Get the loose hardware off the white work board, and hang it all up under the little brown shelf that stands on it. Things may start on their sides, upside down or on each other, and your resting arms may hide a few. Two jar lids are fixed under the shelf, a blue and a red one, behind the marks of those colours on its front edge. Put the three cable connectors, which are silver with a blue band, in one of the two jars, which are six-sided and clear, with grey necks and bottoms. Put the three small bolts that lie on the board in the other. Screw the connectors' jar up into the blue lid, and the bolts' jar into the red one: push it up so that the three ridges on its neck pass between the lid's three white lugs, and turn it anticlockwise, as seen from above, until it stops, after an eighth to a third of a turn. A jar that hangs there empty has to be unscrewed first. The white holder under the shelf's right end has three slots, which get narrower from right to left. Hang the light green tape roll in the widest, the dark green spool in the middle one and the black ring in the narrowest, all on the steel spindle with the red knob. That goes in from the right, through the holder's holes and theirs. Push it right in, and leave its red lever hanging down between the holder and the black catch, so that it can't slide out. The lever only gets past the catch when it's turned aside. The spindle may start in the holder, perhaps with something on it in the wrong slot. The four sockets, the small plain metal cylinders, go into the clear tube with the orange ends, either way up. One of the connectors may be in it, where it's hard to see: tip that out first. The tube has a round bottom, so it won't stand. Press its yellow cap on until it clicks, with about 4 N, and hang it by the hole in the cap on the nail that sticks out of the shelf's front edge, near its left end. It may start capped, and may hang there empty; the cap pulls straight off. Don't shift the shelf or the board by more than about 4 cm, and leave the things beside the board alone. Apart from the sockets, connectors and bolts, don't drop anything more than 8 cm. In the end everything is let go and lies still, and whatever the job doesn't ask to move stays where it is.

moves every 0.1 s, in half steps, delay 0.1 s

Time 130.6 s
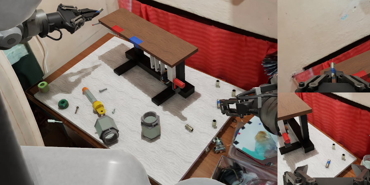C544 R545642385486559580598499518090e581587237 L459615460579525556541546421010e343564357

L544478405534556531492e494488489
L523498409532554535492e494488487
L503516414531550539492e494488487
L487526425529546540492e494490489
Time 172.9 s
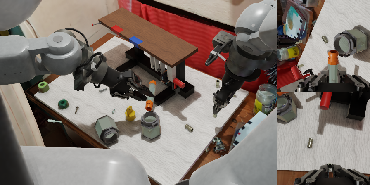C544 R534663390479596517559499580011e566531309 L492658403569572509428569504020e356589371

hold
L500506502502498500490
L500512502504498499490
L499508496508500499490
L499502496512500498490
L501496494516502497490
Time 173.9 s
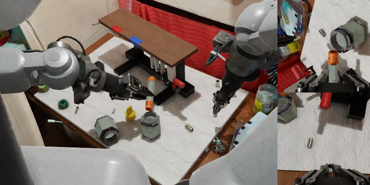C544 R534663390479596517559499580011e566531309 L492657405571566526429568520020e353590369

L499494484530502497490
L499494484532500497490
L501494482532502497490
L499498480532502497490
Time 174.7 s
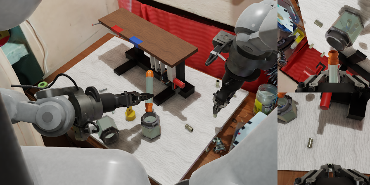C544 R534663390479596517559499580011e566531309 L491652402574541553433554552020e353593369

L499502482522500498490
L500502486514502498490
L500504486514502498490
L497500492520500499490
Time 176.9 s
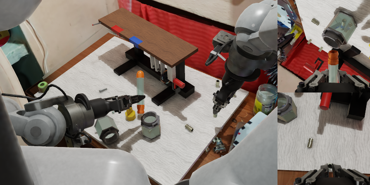C544 R534663390479596517559499580011e566531309 L485649399572542555431557545020e348589366

L492462477474498492490e476466480
L497460472476500492490e478468479
L499460470478502492490e478470479
L502458467480502489490e480474479
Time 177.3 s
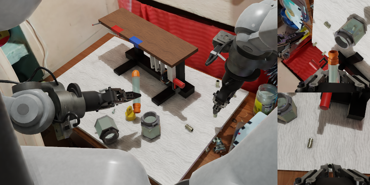C544 R534663390479596517559499580011e566531309 L483643394574549547434568533020e344583362

L503462469480500491490e482478481
L503466471484502493490e487482484
L504470479491502493490e488486488
L502482487495502497490e493492493
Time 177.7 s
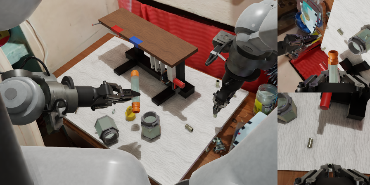C544 R534663390479596517559499580011e566531309 L484637388576550541438574524020e341579359

L503490493e497496496
L500496498
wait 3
L500502498498500498490e500500500
L498512498492498499490e500502500
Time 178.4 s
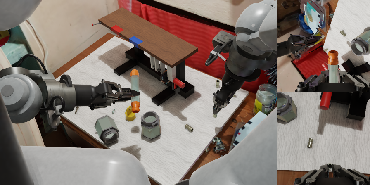C544 R534663390479596517559499580011e566531309 L484636387577550540439575524020e340579358

L491528495482496503490e498506498
L487542494474494502490e496510499
L484550491468492502490e493512495
L481558485462490501490e493514495
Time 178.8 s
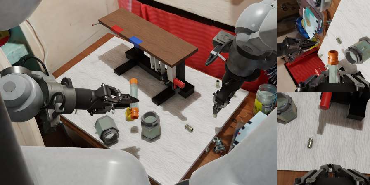C544 R534663390479596517559499580011e566531309 L482644384575557533437577508020e339580358

L480560479455490500490e491516493
L481558473449490499490e490518492
L483552471447486497490e490518492
L487544470444484493490e490520492
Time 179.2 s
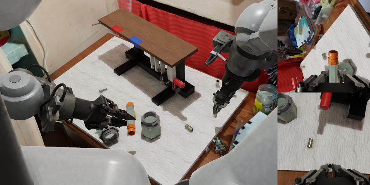C544 R534663390479596517559499580011e566531309 L478655377574565516439575475020e338584356

L492534467441484490490e488520490
L495524470441482488490e488520488
L500512476440480484490e488520488
L504502485442478482490e488518488
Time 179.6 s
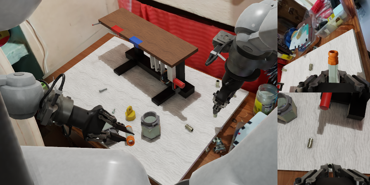C544 R534663390479596517559499580011e566531309 L478659369580560496451561437020e335587354

L504494497444476481490e490518488
L503486508446476479490e490518488
L503480520450474478490e490516488
L501480530454472480490e490516488
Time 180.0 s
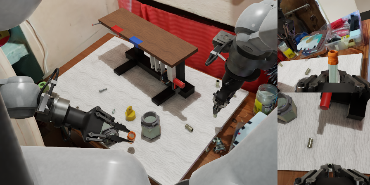C544 R534663390479596517559499580011e566531309 L480654369589543490473536411020e333591351

L500478536458474479490e492514487
L495482541462476480490e492512489
L492486546467476483490e492510491
L491488544471478487490e494510491
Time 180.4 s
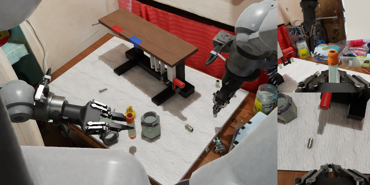C544 R534663390479596517559499580011e566531309 L480649377596527497493511401020e332593349

L492492536478482488490e495508493
L493494530486488490490e497506496
L493500517491492495490e498504498
L497502509e500502498
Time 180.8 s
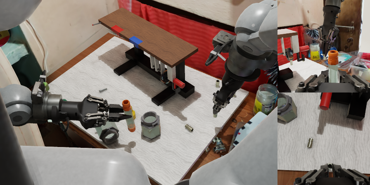C544 R534663390479596517559499580011e566531309 L478647383598521503503499400020e331594348

hold
hold
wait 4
R475480508500494502490e489492506
R409434524502478502490e461470511
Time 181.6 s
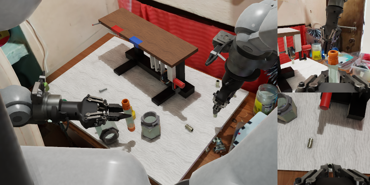C544 R532662390479596516559500581011e563528310 L478647383598521503504499400020e331595348

R329382530506458501490e428446517
R270358505506442501490e401432515
R261372466504438497490e391434513
R296408438499444494490e400446507
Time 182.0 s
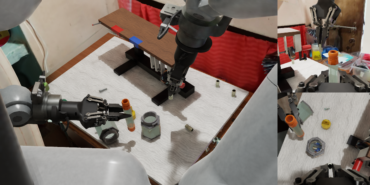C544 R492637390472596509528499596011e550520312 L478647383598521503504499400020e331595348

R368450442497462492490e430466504
R446482471499484496490e468486502
R489496494
hold
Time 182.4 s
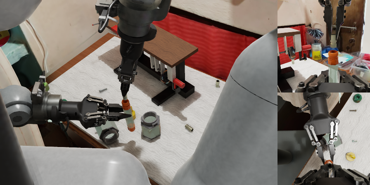C544 R475630383473596504511499599011e539514313 L478647383598521503504499400020e331595348

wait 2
R502504500
R504508497
R502510498e484492499
R502510498e480492499
R504510499
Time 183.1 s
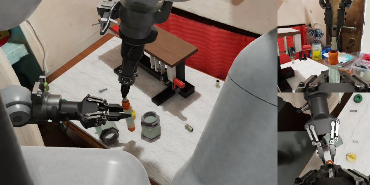C544 R476632383473596504511499599011e538514313 L478647383598521503504499400020e331595348

R502508500
R500508500
R500508500
R500508498
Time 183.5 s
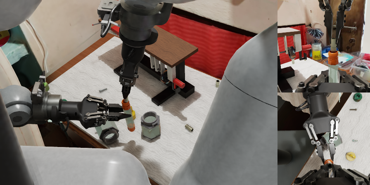C544 R476633383473596504511499599011e537514313 L478648383598521504504499400020e331595348

R500508498
R500510498
R498512498 L500496498
R499510496 L502494498
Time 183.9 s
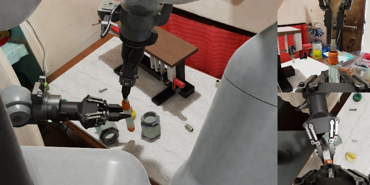C544 R475633383473596504512499599011e537514313 L478648383598522504504498400020e331595348

R499508496 L502494498
R501508496 L502492498
R501508496 L502492498
R501508496 L502492498
R501508496 L504492497
R501508496 L504492497
R501508496 L502492498
R501508496 L502492498
R501508496 L504492497
R501508496 L504492497
R501508496 L504492497
R501508496 L504492497
R499490496 L504492497
R499472496 L504494497
R498476500 L500496502
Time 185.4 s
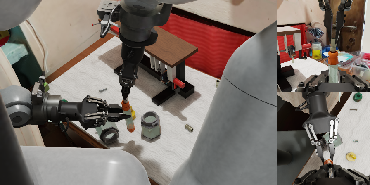C544 R475632382473596503512500599011e537514313 L479646382598520503503499400020e331595348

R498488502 L496508503
L494514503
L494514503
L495514505
L495514505
L494514503
L494514503
L495514505
L495514505
L495514505
L495514505
L493514505
L494512503
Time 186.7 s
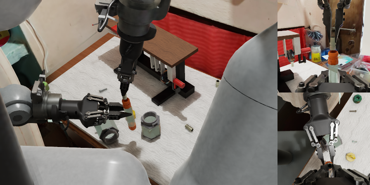C544 R475630383473596504511499599011e537513312 L479646383598520503503499400020e331594348

L496508501
L496508501
L496508501
L496508501
L498506500
L498504500
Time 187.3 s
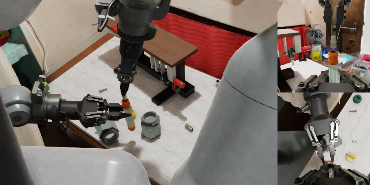C544 R475630383473596504511499599011e537513312 L478647383598521503504499400020e331594348

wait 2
R502504500
R504508499
R504512497
R502512498
R502510500
